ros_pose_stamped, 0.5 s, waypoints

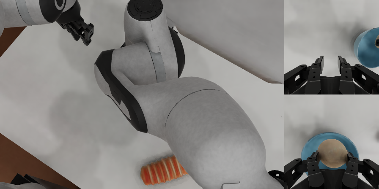R 485 186 110, 2 1 -100, -6 -100 -2, 50. L 460 375 153, 0 -21 -98, 0 -98 21, 30. Camera 162 -17 1010, 27 17 -95, 54 -84 0
right_pose: {position: {x: 0.4853, y: 0.1856, z: 0.1096}, orientation: {x: -1.000, y: 0.028, z: -0.008, w: 0.008}}
right_gripper: {position: 0.0495}
left_pose: {position: {x: 0.4600, y: 0.3755, z: 0.1527}, orientation: {x: 0.994, y: 0.000, z: -0.002, w: 0.107}}
left_gripper: {position: 0.0302}

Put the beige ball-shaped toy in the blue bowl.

right_pose: {position: {x: 0.4802, y: 0.1920, z: 0.1180}, orientation: {x: -1.000, y: 0.003, z: 0.001, w: 0.000}}
right_gripper: {position: 0.0094}
left_pose: {position: {x: 0.4604, y: 0.3756, z: 0.1531}, orientation: {x: 0.994, y: 0.000, z: -0.002, w: 0.107}}
